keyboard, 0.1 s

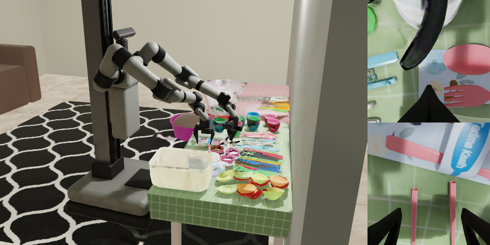R 110 795 1865, -1 100 0, 99 1 -13, 67. L 261 807 1904, -12 94 -32, -93 1 37, 0. Camera 821, 0 34 94, 100 0 0

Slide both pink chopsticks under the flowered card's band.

R> f2
